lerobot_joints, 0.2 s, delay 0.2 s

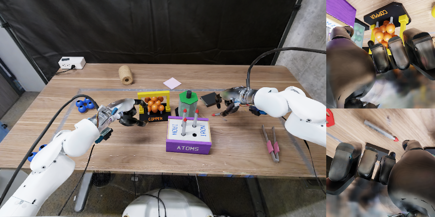R joints -53 -58 -23 -117 -39 -8 32, 537 -217 77, 9 10 -99, -99 -6 -9, 24, tips -21 -143 240, -20 -178 240, -3 -138 146, 20 -138 142, 36 -148 131. L joints 76 28 5 -119 37 -5 -15, 468 102 115, 16 -64 -75, 99 9 14, 38, tips -32 143 230, -32 190 231, -6 148 137, 11 154 131, 27 162 117. Camera 30 23 631, 68 1 -73, 1 -100 -1
{"right_j1.pos": -52.7, "right_j2.pos": -58.2, "right_j3.pos": -22.7, "right_j4.pos": -116.7, "right_j5.pos": -38.6, "right_j6.pos": -8.4, "right_j7.pos": 31.6, "right_grip.pos": 26, "right_thumb_x.pos": -21.0, "right_thumb_y.pos": -142.8, "right_thumb_z.pos": 239.8, "right_index_x.pos": -19.6, "right_index_y.pos": -178.0, "right_index_z.pos": 240.3, "right_middle_x.pos": -3.1, "right_middle_y.pos": -138.5, "right_middle_z.pos": 145.9, "right_ring_x.pos": 20.1, "right_ring_y.pos": -137.6, "right_ring_z.pos": 141.8, "right_little_x.pos": 36.1, "right_little_y.pos": -147.8, "right_little_z.pos": 130.5, "left_j1.pos": 76.2, "left_j2.pos": 28.5, "left_j3.pos": 5.1, "left_j4.pos": -118.6, "left_j5.pos": 37.4, "left_j6.pos": -4.7, "left_j7.pos": -15.5, "left_grip.pos": 40, "left_thumb_x.pos": -31.7, "left_thumb_y.pos": 143.1, "left_thumb_z.pos": 230.3, "left_index_x.pos": -31.8, "left_index_y.pos": 189.6, "left_index_z.pos": 230.6, "left_middle_x.pos": -6.1, "left_middle_y.pos": 148.2, "left_middle_z.pos": 136.7, "left_ring_x.pos": 10.7, "left_ring_y.pos": 154.3, "left_ring_z.pos": 130.6, "left_little_x.pos": 27.2, "left_little_y.pos": 162.1, "left_little_z.pos": 117.4}

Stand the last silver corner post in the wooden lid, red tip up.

{"right_j1.pos": -38.9, "right_j2.pos": -54.3, "right_j3.pos": -35.8, "right_j4.pos": -110.6, "right_j5.pos": -54.0, "right_j6.pos": -5.5, "right_j7.pos": 41.9, "right_grip.pos": 29, "right_thumb_x.pos": -21.0, "right_thumb_y.pos": -142.8, "right_thumb_z.pos": 239.8, "right_index_x.pos": -19.6, "right_index_y.pos": -177.9, "right_index_z.pos": 240.3, "right_middle_x.pos": -3.0, "right_middle_y.pos": -138.4, "right_middle_z.pos": 145.9, "right_ring_x.pos": 20.1, "right_ring_y.pos": -137.6, "right_ring_z.pos": 141.8, "right_little_x.pos": 36.1, "right_little_y.pos": -147.8, "right_little_z.pos": 130.5, "left_j1.pos": 76.2, "left_j2.pos": 28.5, "left_j3.pos": 5.1, "left_j4.pos": -118.6, "left_j5.pos": 37.4, "left_j6.pos": -4.7, "left_j7.pos": -15.5, "left_grip.pos": 42, "left_thumb_x.pos": -31.6, "left_thumb_y.pos": 143.4, "left_thumb_z.pos": 230.3, "left_index_x.pos": -31.7, "left_index_y.pos": 189.3, "left_index_z.pos": 230.5, "left_middle_x.pos": -6.0, "left_middle_y.pos": 148.2, "left_middle_z.pos": 136.8, "left_ring_x.pos": 10.7, "left_ring_y.pos": 154.4, "left_ring_z.pos": 130.5, "left_little_x.pos": 27.2, "left_little_y.pos": 162.1, "left_little_z.pos": 117.4}
